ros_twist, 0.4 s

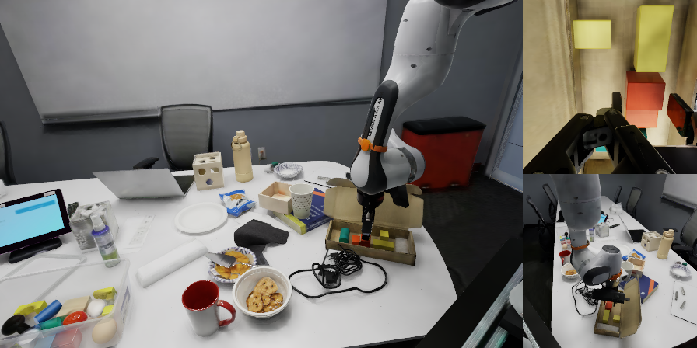R 427 -50 60, 1 0 -100, -55 83 0, 47. Camera 12 591 615, 77 -49 -42, -56 -82 -8

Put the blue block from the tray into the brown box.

twist: {linear: {x: 0.170, y: 0.063, z: 0.165}, angular: {x: -0.09, y: -0.07, z: -0.97}}
gripper: {position: 0.061}
